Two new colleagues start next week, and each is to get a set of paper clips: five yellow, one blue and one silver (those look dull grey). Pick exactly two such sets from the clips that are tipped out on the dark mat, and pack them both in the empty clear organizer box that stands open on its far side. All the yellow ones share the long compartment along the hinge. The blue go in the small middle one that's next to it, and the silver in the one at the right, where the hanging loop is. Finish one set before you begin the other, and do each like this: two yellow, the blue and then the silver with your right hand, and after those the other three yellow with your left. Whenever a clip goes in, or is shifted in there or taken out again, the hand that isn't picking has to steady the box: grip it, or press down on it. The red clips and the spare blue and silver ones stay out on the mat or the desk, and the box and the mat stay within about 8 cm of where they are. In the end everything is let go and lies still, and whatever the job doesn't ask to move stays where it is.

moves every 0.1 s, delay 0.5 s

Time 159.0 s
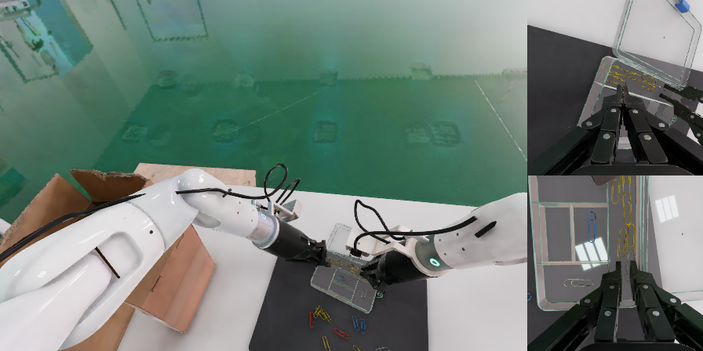C549 R543674311477594523551491586009e576557240 L521671318558582501582442496000e439566272

R498499503 L497503498
R498499502 L497503498
R498499501 L497503498
L497503498
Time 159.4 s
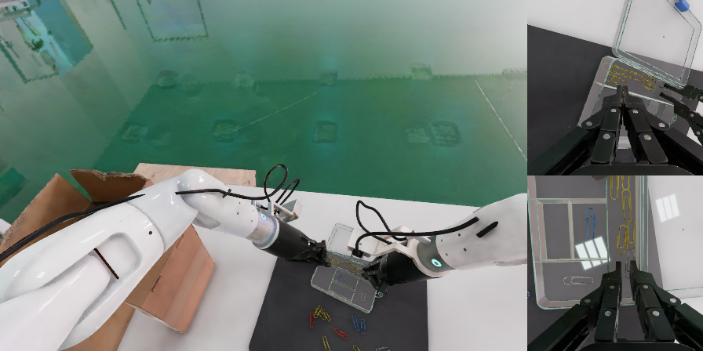C549 R544675311477595523551491585009e576558240 L521671317558582501582442496000e439566272

L497503498
L497503498
L497503498
R502501500 L497503498
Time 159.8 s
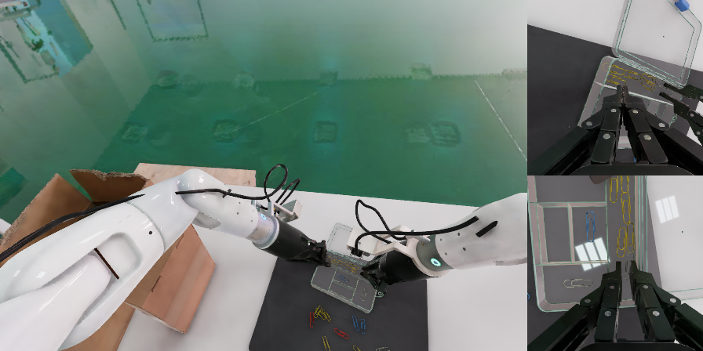C549 R543674311477594524551491585009e576558240 L521671317558582501582442496000e439566272

R502502500500499500500 L497503498
L497503498
R499502500 L497503498
R499502500 L497503498
R498502500 L497503498
R498501499 L497503498
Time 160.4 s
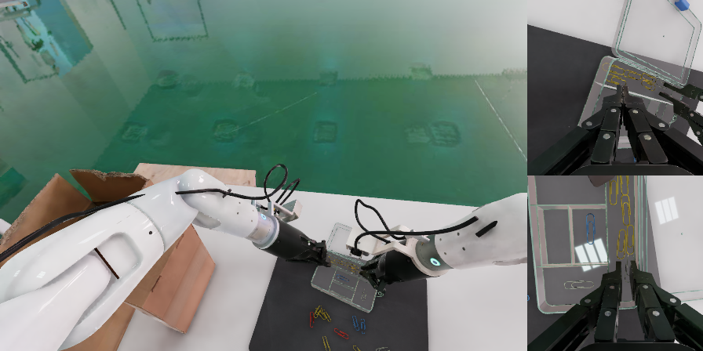C549 R543674311477594524551491586008e576558240 L521671317558582501582442496000e439566272

L497503498
L497503498
L497503498
L497503498
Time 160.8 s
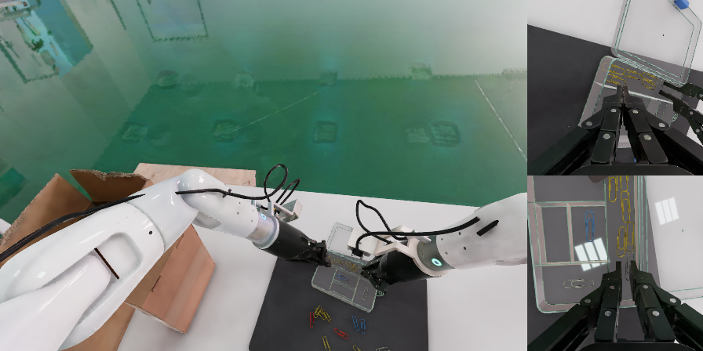C549 R544675311476594524551491586008e576558240 L521671317558582501582442496000e439566272

L497503498
L497503498
L497503498
L497503498
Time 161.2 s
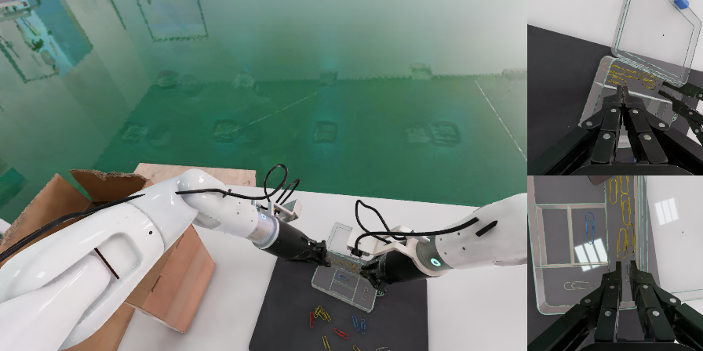C549 R543675312476594524551491586008e576558240 L521671317558582501582442496000e439566272

L497503498
L497503498
L497503498
R499501497 L497503498
R498501495 L497503498
R498501496 L497503498
R499501497 L497503498
R500501498 L497503498
L497503498
L497503498
L497503498
L497503498
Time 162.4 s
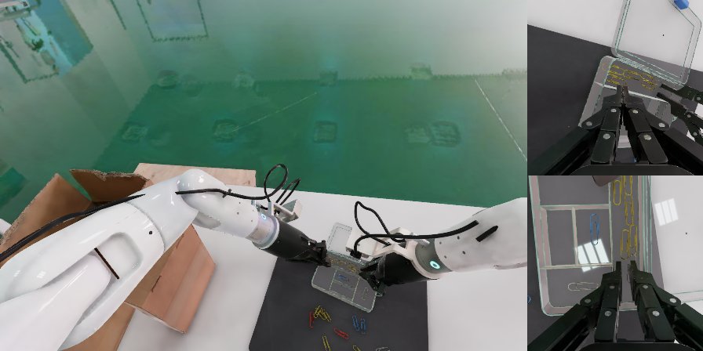C549 R542675311476594524551491586008e577558239 L521671317558582501582442496000e439566272

L497503498
L497503498
L497503498
L497503498
L497503498
R500499499 L497503498
R501498499 L497503498
R501498501 L497503498
R501497503 L497503498
R502498504 L497503498
R502498505 L497503498
R502499505 L497503498
R502499505 L497503498
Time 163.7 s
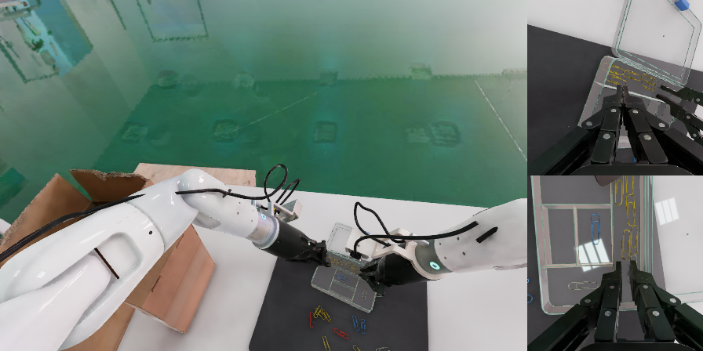C549 R542675310476594524550491586008e577558239 L521671317558582501582442496000e439566272

R502500505 L497503498
R502500504 L497503498
R502500504 L497503498
R502500504 L497503498
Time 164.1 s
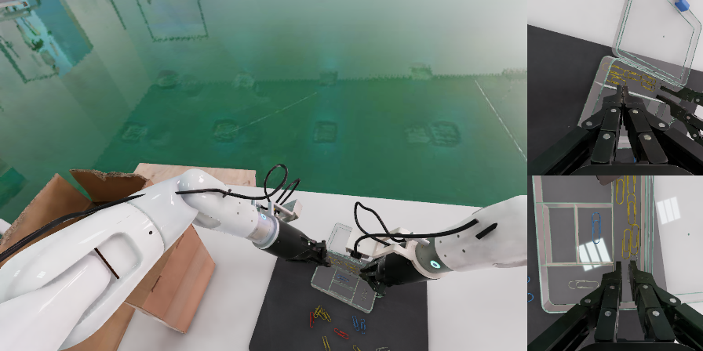C549 R542675310476594523550492586008e576558240 L521671317558582501582442496000e439566272

R502500504 L497503498
R502500504 L497503498
R502500504 L497503498
R502500504 L497503498
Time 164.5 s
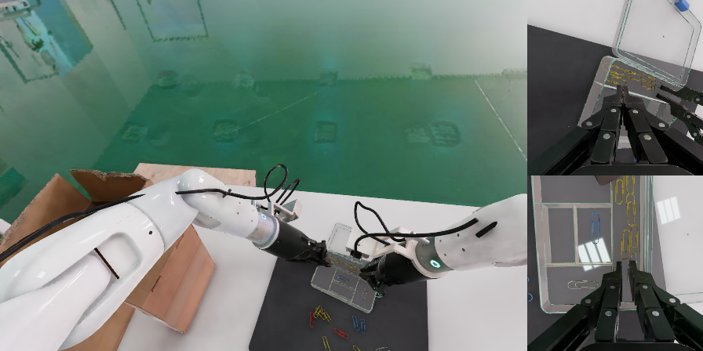C549 R542675310476594523550492586008e576558240 L521671317558582501582442496000e439566272

R502500503 L497503498
R502500503 L497503498
R501500503 L497503498
R501500503 L497503498
R501500501 L497503498
R500500499 L497503498
L497503498
R500501500 L497503498
L497503498
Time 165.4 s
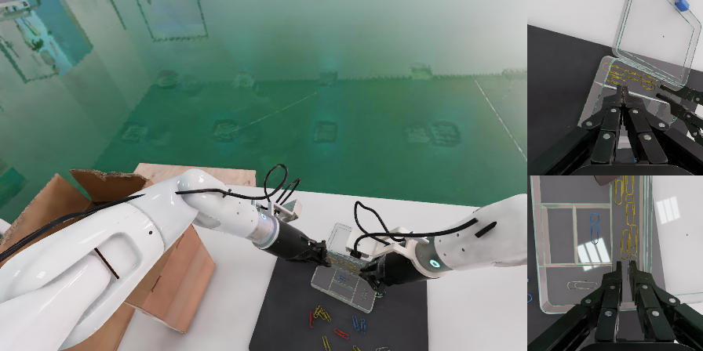C549 R542675311476594523550492586008e576558240 L521671317558582501582442496000e439566272

L497503498
L497503498
L497503498
L497503498
